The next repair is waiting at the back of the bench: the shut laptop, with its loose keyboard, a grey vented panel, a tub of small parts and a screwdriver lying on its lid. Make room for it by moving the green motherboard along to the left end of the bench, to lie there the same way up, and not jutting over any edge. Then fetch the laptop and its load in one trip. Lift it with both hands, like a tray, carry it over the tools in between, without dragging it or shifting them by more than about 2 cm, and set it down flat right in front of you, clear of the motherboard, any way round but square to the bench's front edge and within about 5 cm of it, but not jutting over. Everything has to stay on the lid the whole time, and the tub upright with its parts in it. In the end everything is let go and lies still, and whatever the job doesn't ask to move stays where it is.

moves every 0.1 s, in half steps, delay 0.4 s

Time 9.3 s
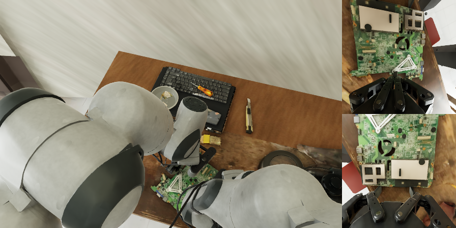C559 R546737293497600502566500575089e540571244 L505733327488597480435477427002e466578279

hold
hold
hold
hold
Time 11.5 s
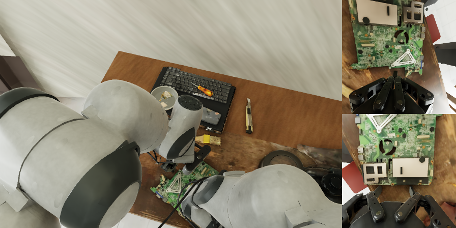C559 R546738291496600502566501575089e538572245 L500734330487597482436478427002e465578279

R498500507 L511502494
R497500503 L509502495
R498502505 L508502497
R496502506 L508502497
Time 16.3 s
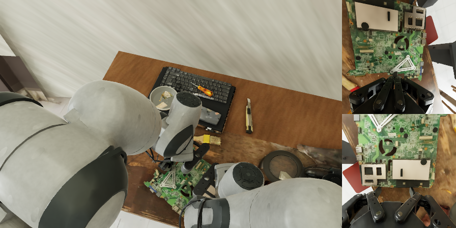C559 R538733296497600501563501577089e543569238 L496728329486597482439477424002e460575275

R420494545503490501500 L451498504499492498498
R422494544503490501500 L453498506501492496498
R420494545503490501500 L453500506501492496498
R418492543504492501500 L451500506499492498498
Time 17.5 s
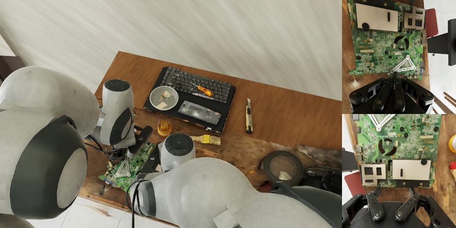C559 R501733315497600500546501589089e523576246 L452728339490597480456478413002e447572276

R413498543503490503500e476524521 L455508509497492497498
R417500542503490503500 L459512510499492496498
R415504542503490503500 L459514510499490498498
R416506538503492501500 L460518507499492498498
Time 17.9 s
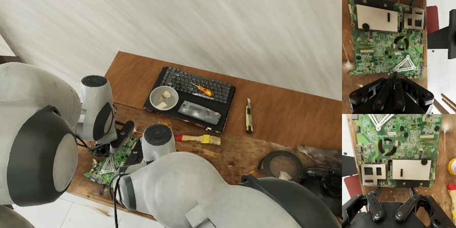C559 R488733321497600500540501592089e517580249 L438728342492598480461478410002e443573278

R427506534503492501500 L473518507497494497498
R438504530503494503500 L485516505499494496498
R445502525503494503500 L492514503499496496498
R450500522503496503500 L498510501
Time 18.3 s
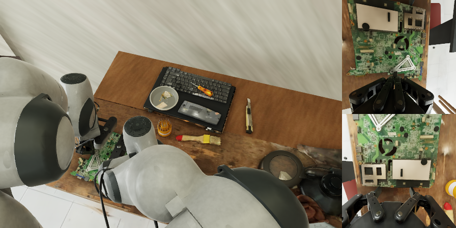C559 R475735328497600500534501594089e512585253 L424729345493598479468478408002e441575282

R457498517 L506508500499498496498
R461498516505498502500 L510508499
R463498515 L513510495497498497498
R461498516503496503500 L509510497
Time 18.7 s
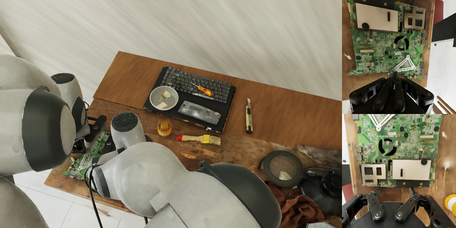C559 R467737332497600499530502595089e507589256 L415732347493598479471478407002e439577286

R463496515 L514508497
R468496511 L520508495
R474498509 L524508496
R474502509 L525510493
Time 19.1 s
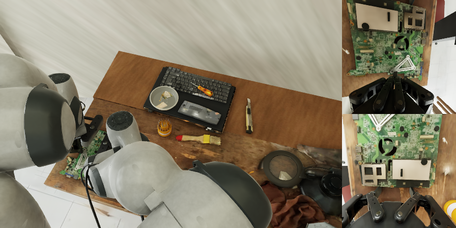C559 R464738333498600499529501596089e506591257 L412733347493598479472478406002e439578288

R474502509506500504500 L524510496
R474500509506500504500 L524510496
R474496509 L526510495
R475496507 L526506495
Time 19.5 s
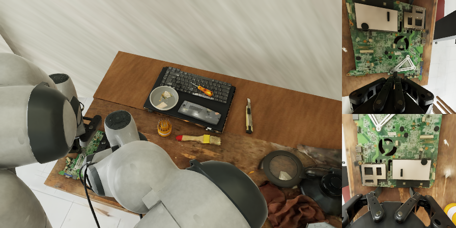C559 R463739333498600499528502596089e505592258 L411734348493597479472477407002e438578289

R475496507 L525504493
R475496507 L525504493
R475496507 L525504493
R475496507 L525504493
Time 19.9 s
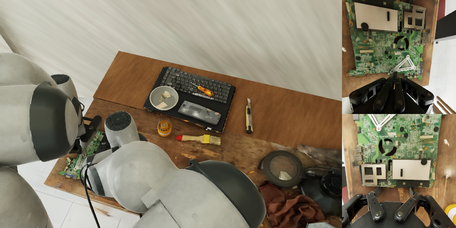C559 R463739334498600500528501596089e505593258 L411735348493597479472478407002e439579290

R475496507 L525504493
R475496507 L525504493
R475496507 L525504493
R487496505 L514504497
R496494501 L501502502
R508490497 L487498505
R519486493 L475492509
R520466495 L482466508
R511444500 L494440502
R511428507 L513418508499494498498
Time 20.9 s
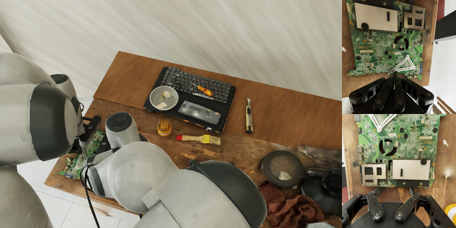C559 R463739334496600501528500596089e505592258 L411735348494597478472477407002e438579290

R523428511 L515418514497490499498
R545448525500500500500 L527442529496486499514
R554462532501500502500 L537460540496482501508
R557470537501500504500 L544470546496480499506
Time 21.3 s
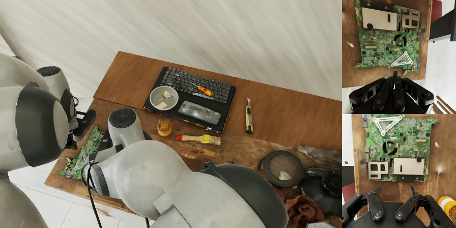C559 R465730333495600501528500596089e510587255 L408726349495597478473478406002e437576286

R555476536501502504500 L544476546496478499516
R555482536502502506500 L543482551495476498519
R557490537 L547488549496476499517
R558494539501500504500 L546494552495476498534
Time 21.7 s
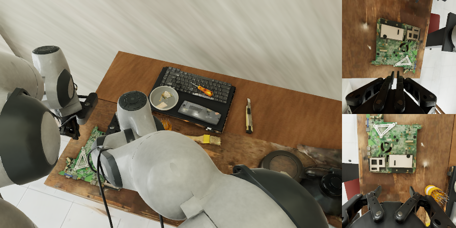C559 R474719339494600501528500596089e516582252 L414714355498597476484476404012e437574280

R554496540501500504500 L547496551495478498527
R557498542502502506500 L546500552495478498525
R559502543e523506524 L547502551495476498537
R557502542501500504500 L548502553495476498528
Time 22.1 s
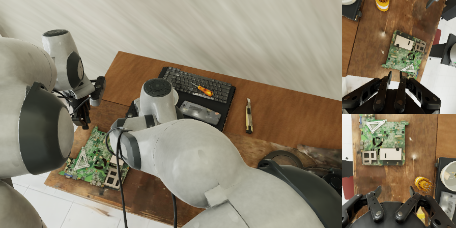C559 R484716346491600502530501596089e521581254 L422710364502596473499473404029e439576285

R555502542501500504500 L546502552495478498519
R557504542502500506500 L548502553495476498521
R552504541 L550502552497476497512
R554504540501502504500 L547502551497478497510
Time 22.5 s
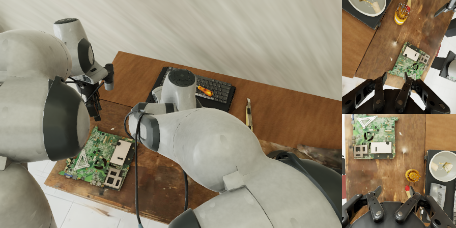C559 R497715355487599504531500595089e526581258 L433709375509595471517470406063e442582293

R555502542501502504500 L547502551496476495500
R557502544502500506500 L548502553496476495500
R557502542 L546502554496476495500
R555502542501502504500 L548502553496476495500
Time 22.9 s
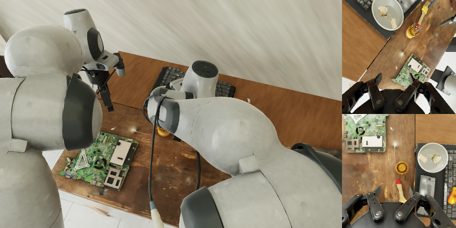C559 R509715364484599505531500595089e530583263 L443709386515594470533467412088e445588301

R555502542501502504500 L548502553496476495500
R557504542502500506500 L548502553496478495500
R559504541502500506500 L550502552496478495500
R555504542 L549502555498476494500
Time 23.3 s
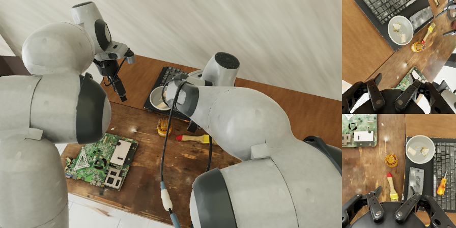C559 R521715372481598506532500595089e534586268 L453709396522593471548464420088e446594307

R555504542501502504500 L546502554498476494500
R556506544 L547506551498476494500
R559508543502500506500 L548508553498476494500
R555510542e536534532 L548510553498476494500
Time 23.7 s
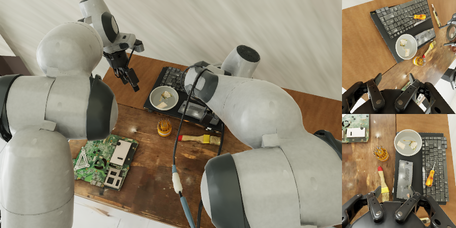C559 R533715380478597508533500594089e538590273 L463709406529592474560461430088e447602313

R555514542502502506500 L546514554498478494500
R557518542 L546516552498478494500
R551520537501500504500 L544518548498478494500
R528514526 L528510533501486496500
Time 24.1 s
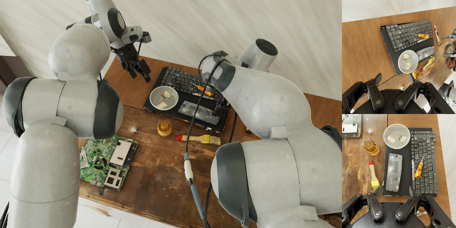C559 R544716388475596509534500594089e542595278 L471710415535591478569459441088e448609317

R524510519 L520510527501490496500
R523510517 L519510525499488496500
R528514520501500502500 L522514526501490496500
R527516516 L520512521501492496500
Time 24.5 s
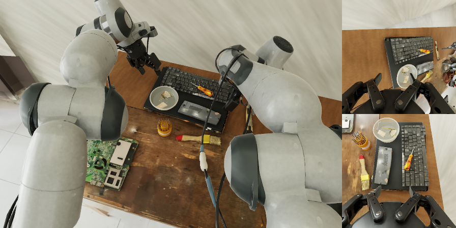C559 R556719396472595510535500594089e550603284 L481713426541590483577456454088e449621322

R517508513 L513504519501492497500
R510506511 L512504515
R510508509 L511508513499496498500
R515510507 L510508511499494496500
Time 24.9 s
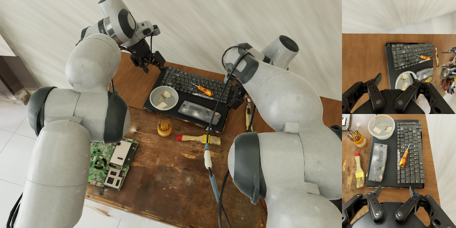C559 R561721400470595511535500594089e552607287 L485715431544589486580455460088e449626324

R515508507500502500500 L508506512499494496500
R513506508 L508506512
R508506506 L507504508
R503504503 L503502503e498502501
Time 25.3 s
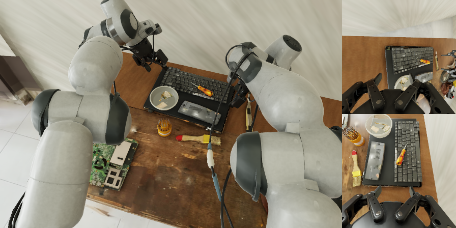C559 R563722402470595511535500594089e554610288 L487716433544589488581454463088e449630324

hold
hold
R502504499
hold
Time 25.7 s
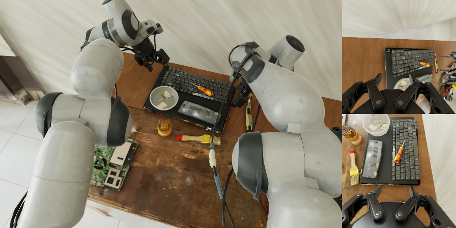C559 R565723403469594511536500593089e555612289 L489717435545588488581454465088e449634325

hold
hold
hold
hold
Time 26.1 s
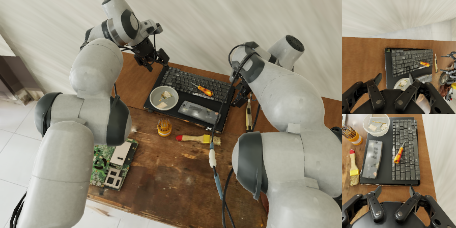C559 R565723403469594511536500593089e555612289 L489717435546588488581453465088e448634325

hold
R502504487 L502506489494500502500
R503508472 L505510479489502504500
R503530472500502500500 L506532481491502505500
R499544484 L504548494495500504500e502542506
R497538497 L501540497
R498530501 L501528502
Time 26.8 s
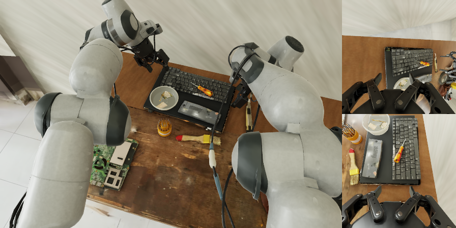C559 R565724402470595511536501593089e555612289 L489718433545588486581453466088e448635325

R499520503 L499520503
R498528501 L500530500
R497528503 L502530499
R495518504 L503518501
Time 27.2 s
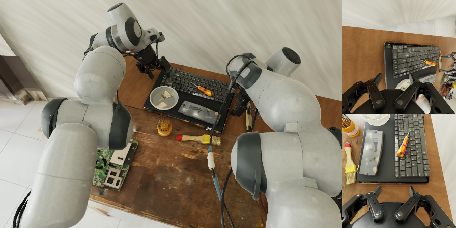C559 R566732398471595511537501593089e555613289 L490726431543588482582453468088e449641326

R495508504 L503506501
R494506502 L504506501
R495504504 L506506498
R495506504 L506508498
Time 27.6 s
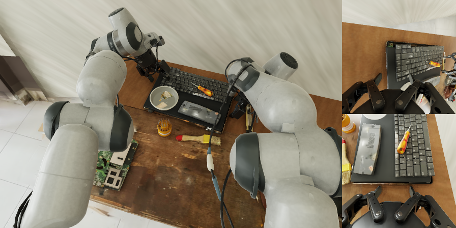C559 R566737398471595511537501593089e555615291 L490731431543588482582453468088e448645326

R495508504 L506508498
R494508502 L504506499
R496506501 L503506501
R496508501 L501508502
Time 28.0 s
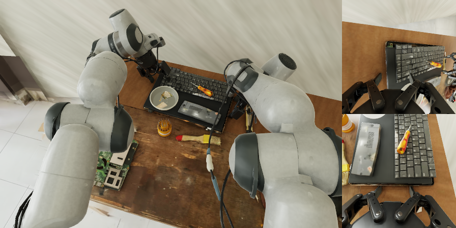C559 R565738399471595511537501593089e555616291 L490732431543588482582453468088e449646326

R496512501 L500510500
R496512501 L499510498
R496512501 L499510498
R496510499 L499510498
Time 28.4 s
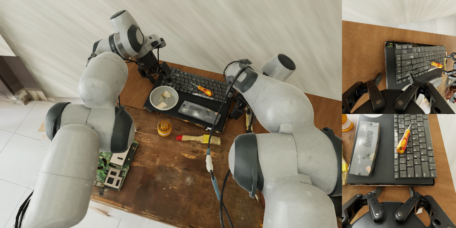C559 R565739399471595511537501593089e555617291 L491733431543589482582453468088e449646326

R496510499 L499510498
R496510499 L499510498
R496510499 L499510498
R496510499 L499510498
R496510499 L499510498
R496502499 L501504497
R494496500 L503498497
R490496501 L509498495
R488498502 L514500493
R484498503 L513502495
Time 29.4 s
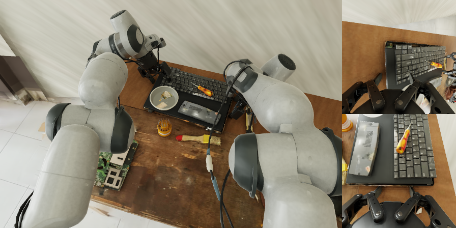C559 R565739399471595511537500593089e555617291 L491733431543588482582453468088e449646326

R482498504 L509502497
R482498504 L508500497
R484498503 L508500497
R485498505 L511500496
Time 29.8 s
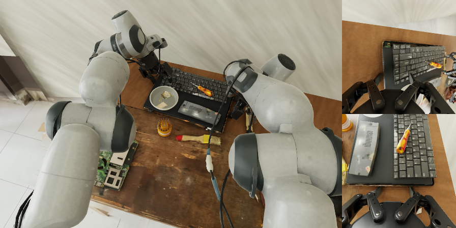C559 R565739399471595511537500593089e555617291 L492733430543589482582454468088e450644326

R481498507 L513500494
R475498509 L518500492
R472498510 L524500490
R464498512 L530498488
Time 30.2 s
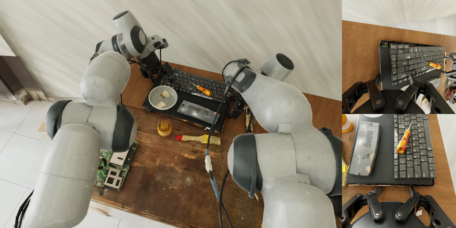C559 R564739399471595511537500593089e554617291 L493733430543589483583454468088e450643326

R457496515 L537496485
R455494518502502506500 L539492484
R453490518502502506500 L542490481496502495500
R453486518503502508500 L542484481495502493500
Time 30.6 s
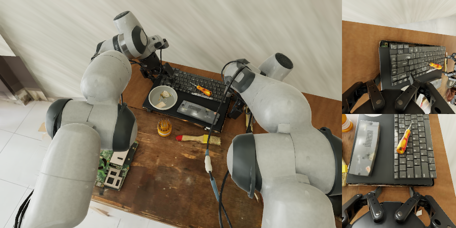C559 R564739400472595511536500593089e554617291 L493733430542589483583455467089e451641326

R453480518503502508500 L542478481495502493500
R453474518503502508500 L542472481495502491500
R455468516503502508500 L544468480495502491500
R457462515503502508500 L544466480493502492500
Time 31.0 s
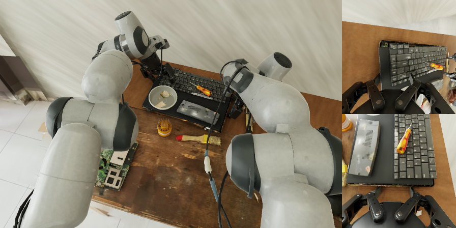C559 R564739400473596510536500593089e554617291 L493734430540590485584457467089e452639325

R456462513503502508500 L544464480493502492500
R456478507502498506500 L546470486495500491500
R500500500500500500500 L500500500500500500500
R500500500500500500500 L500500500500500500500
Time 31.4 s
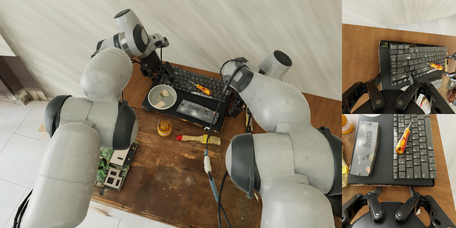C559 R563736400473596511537500593089e553616291 L493731430540590485584457467089e452637325

R492498501 L478516503
R482506502 L505508496
R492508501 L507496502
R500508500 L503496501
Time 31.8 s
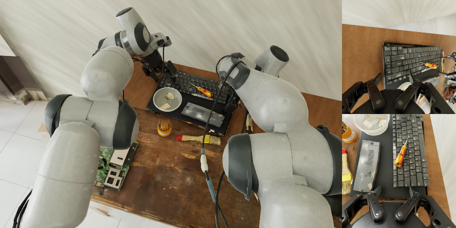C559 R559732402471595512537500593089e552615290 L494730429540590484584457467088e453636325

R499508498 L496500501
R499508498
R499506498
R499506498
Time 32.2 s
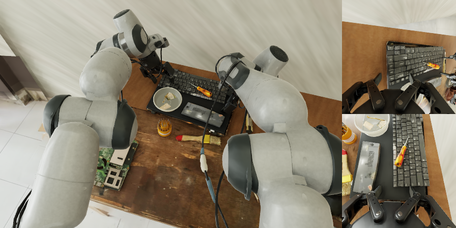C559 R557732402471595512537500593089e551615291 L493731429542590484583455467088e452637325

R499508498
R499508498
R499506498
R499506498
R499508498
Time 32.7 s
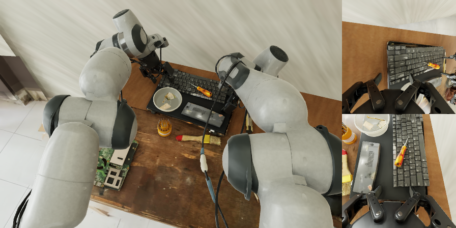C559 R557732402471595512537500593089e551615291 L493731429542590484583455467088e452637325

R499502496 L501498502499500496500
R498496494499500504500 L501496504496502495500
R509492489 L501492502
R521486482500500506500 L500490500
R529488481502500506500 L501490497
R526494483502498506500 L501492497
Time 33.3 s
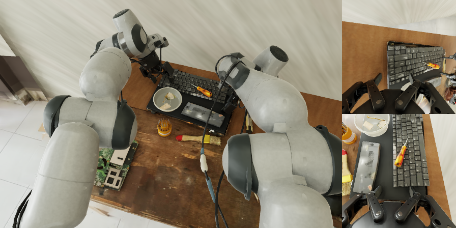C559 R557732402471595512537500593089e551615291 L493731429542589484583455468088e452637325

R520500485502498506500 L499496498
R514498487
R513496489 L499496498
R509496490501500504500 L501496497
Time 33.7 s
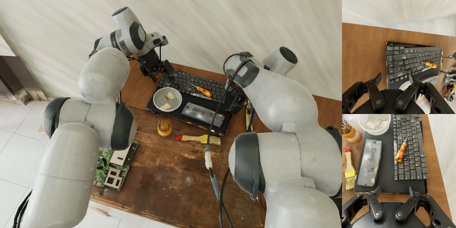C559 R562731400468594512537500593089e554612289 L493729429543588482582453468088e450640326

R506498492
R509498490
R510496492501500504500 L499498498
R506496494
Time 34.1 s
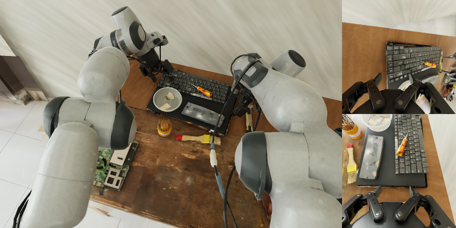C559 R566731398467594513537500593089e556611289 L493729429543588482582453468088e451639326

R501498496
R495496498
R493498498
R497498499
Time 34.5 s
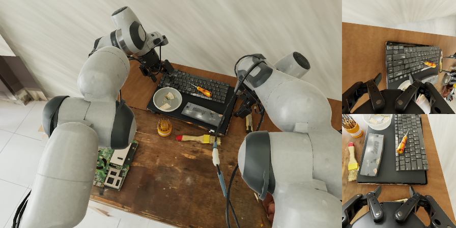C559 R569731396466593513537501593089e558611288 L493728429543588482582453468088e451638325

hold
hold
hold
hold
